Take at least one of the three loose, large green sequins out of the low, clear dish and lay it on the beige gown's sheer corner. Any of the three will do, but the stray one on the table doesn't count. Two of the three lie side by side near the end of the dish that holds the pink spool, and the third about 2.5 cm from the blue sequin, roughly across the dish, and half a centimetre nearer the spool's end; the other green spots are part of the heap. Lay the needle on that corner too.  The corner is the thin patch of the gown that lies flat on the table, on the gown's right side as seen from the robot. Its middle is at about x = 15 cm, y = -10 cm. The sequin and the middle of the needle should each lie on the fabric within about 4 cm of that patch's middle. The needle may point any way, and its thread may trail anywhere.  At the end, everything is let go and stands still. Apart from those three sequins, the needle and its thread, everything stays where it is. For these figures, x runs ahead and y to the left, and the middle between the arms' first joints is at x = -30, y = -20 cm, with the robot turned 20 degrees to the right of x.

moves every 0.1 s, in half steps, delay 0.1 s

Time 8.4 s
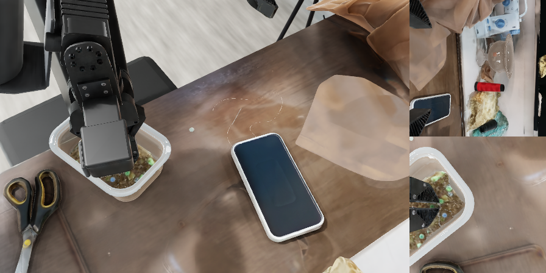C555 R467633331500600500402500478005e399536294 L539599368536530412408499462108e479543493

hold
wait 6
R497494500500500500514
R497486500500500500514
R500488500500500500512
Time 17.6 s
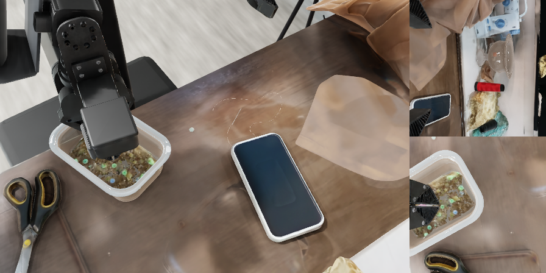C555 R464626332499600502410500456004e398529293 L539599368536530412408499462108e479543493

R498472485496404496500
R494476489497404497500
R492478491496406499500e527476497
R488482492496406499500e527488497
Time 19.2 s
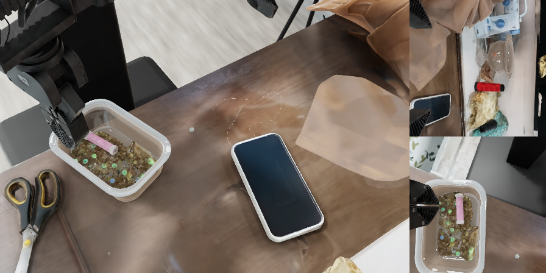C555 R455621333500600500579501439004e408516291 L539599368536530412408499462108e479543493

R504498498
R503498497
hold
hold
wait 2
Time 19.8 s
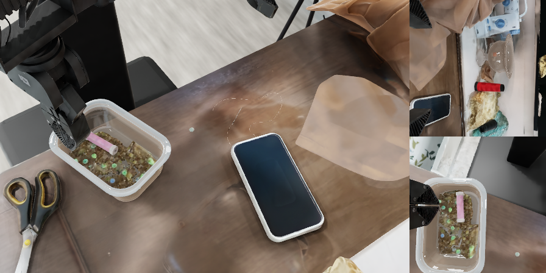C555 R456621333500600500579500439004e408516291 L539599368536530412408499462108e479543493

R501504501500504500515
R503510503500510500515
R503514503500512500511
R504514504500512500500e518496500
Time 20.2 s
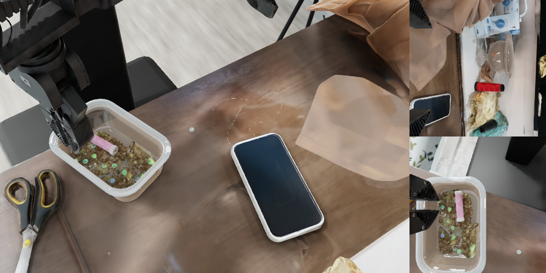C555 R456622333500600500577500436015e408517291 L539599368536530412408499462108e479543493

R504512504500512500500e521486500
R504512496499510501500
R501508499500506500500
R501508501500508500500
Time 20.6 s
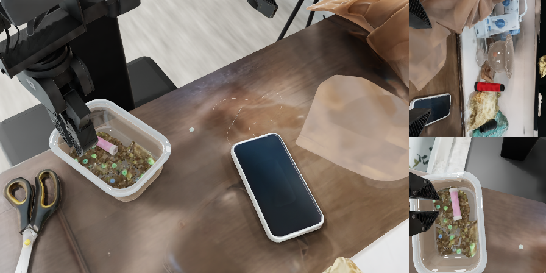C555 R457624333500600500572500430017e411517291 L539599368536530412408499462108e479543493

R500512503501510501500e513496501
R503514503500512500500e516494500
R500512497499508501500
R501514499
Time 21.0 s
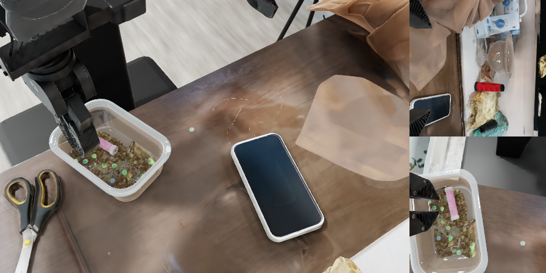C555 R457626334500600500567500426017e413517292 L539599368536530412408499462108e479543493

R501514499
R499514501
R499514501
R499514501
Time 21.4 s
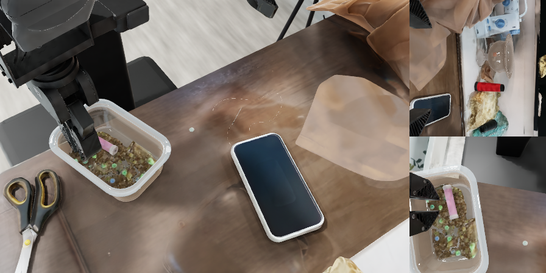C555 R457629334500600500566500425017e414519292 L539599368536530412408499462108e479543493

R499514501
R500514500
R500514500e507500501
R499510501
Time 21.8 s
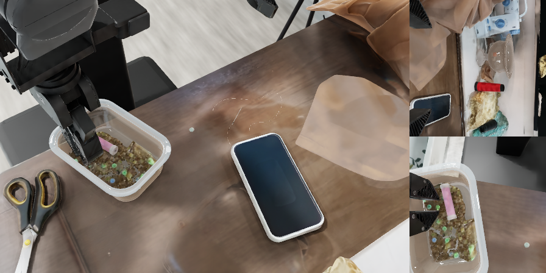C555 R457631334500600500566500425017e414520292 L539599368536530412408499462108e479543493

R500508497
R503506497
R500508500
R500508500
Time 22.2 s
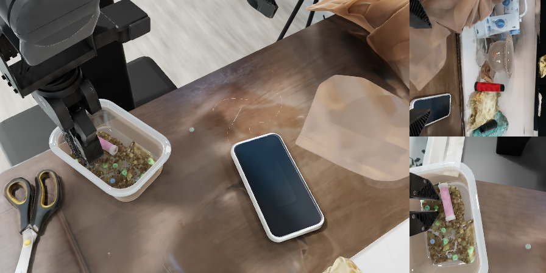C555 R457633334500600500566500425017e415520292 L539599368536530412408499462108e479543493

R500500500
hold
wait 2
R500500500500500500489
R500500500500500500489
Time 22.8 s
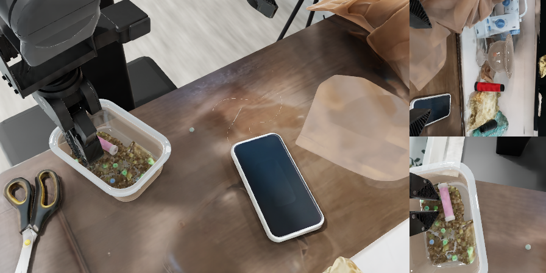C555 R457633334500600500566500425016e415520292 L539599368536530412408499462108e479543493

R500500500500500500493
hold
hold
hold
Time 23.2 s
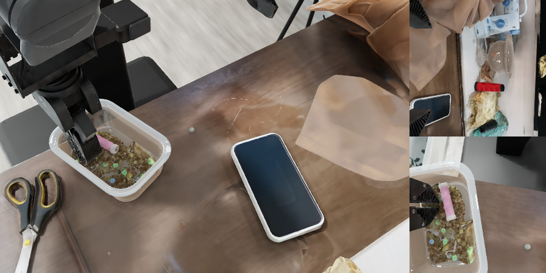C555 R457633334500600500566500425007e415520292 L539599368536530412408499462108e479543493

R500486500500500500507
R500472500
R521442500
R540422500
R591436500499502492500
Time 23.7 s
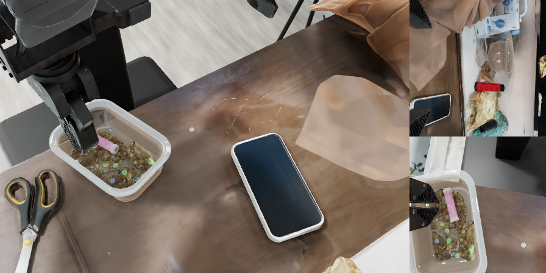C555 R458625335498600501566502425007e417516292 L539599368536530412408499462108e479543493

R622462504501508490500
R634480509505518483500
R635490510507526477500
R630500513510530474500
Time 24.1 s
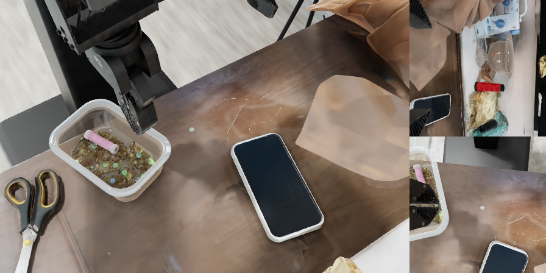C555 R482618336508600503559498419005e427512294 L539599368536530412408499462108e479543493

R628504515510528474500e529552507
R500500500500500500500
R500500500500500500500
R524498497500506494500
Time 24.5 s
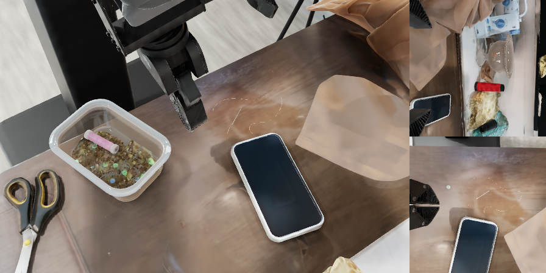C555 R496618337518598505549495413004e430517294 L539599368536530412408499462108e479543493

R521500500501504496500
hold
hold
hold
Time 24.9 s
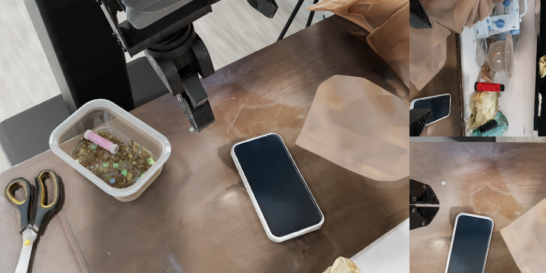C555 R499618337521598504547494412004e431517295 L539599368536530412408499462108e479543493

R493494499499492501514
R481490497497484503511
R463492491495468506508
R448496489492458509500
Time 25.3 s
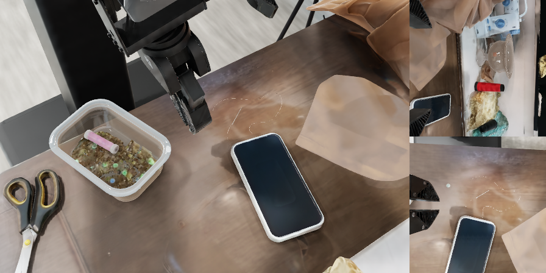C555 R496617337518598505555494417014e430516294 L539599368536530412408499462108e479543493

R438498488492454512500
R438502488494454510500
R435506486491454510500e471470496
R433508489492454512500
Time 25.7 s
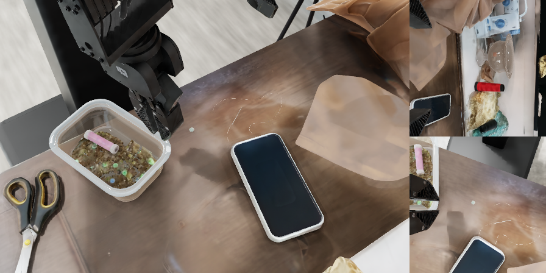C555 R485618334509599505580495440015e425510294 L539599368536530412408499462108e479543493

R433512491492454512500
R434516484491454510500
R441518488495470509500
R447518488498486506500
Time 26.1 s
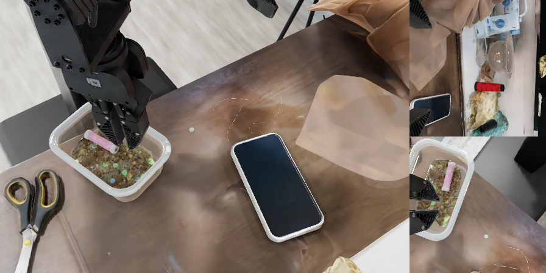C555 R473620333502600501595499469015e422502294 L539599368536530412408499462108e479543493

R467514492
R477510496
R491504498
hold
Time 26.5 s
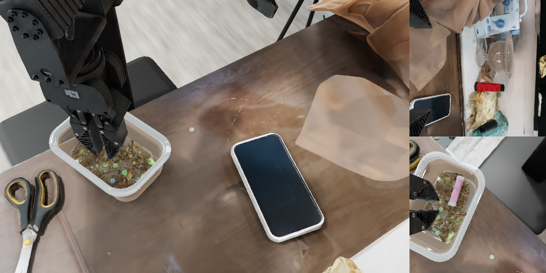C555 R466623331500600501596501473015e420501294 L539599368536530412408499462108e479543493

hold
hold
R503504500
R501510499
R500512500
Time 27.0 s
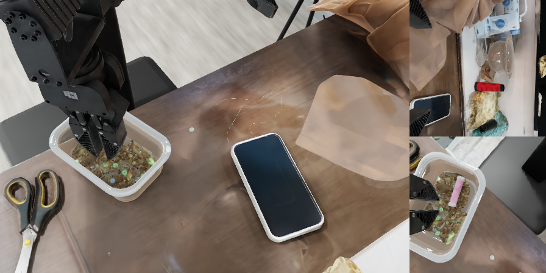C555 R466623331500600501596500473015e419501294 L539599368536530412408499462108e479543493

R500514500
R500514500
R500514500
R500514500
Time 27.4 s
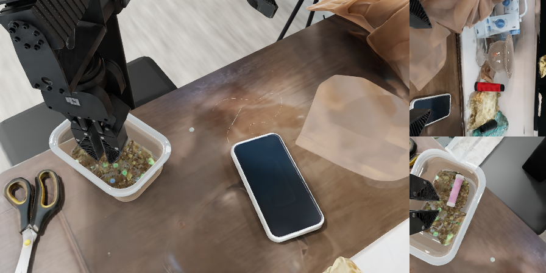C555 R466626331500600501596500473015e420503294 L539599368536530412408499462108e479543493

R500514500
R500512500
R501512501
R501514501
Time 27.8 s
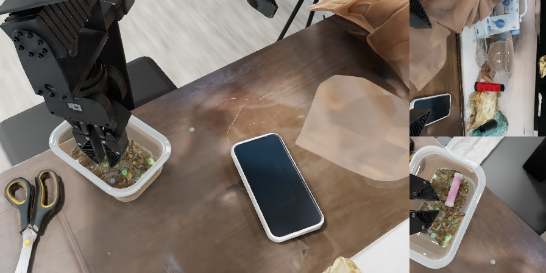C555 R466628331500600501596500473015e421505293 L539599368536530412408499462108e479543493

R500514500
R499514499
R500514500
R500512500
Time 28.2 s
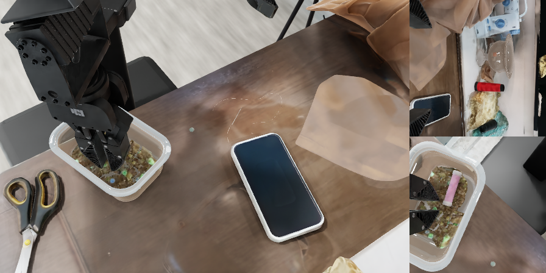C555 R466631331500600501596500473015e422506293 L539599368536530412408499462108e479543493

R500510500
R500508500
R500508500
R500508500
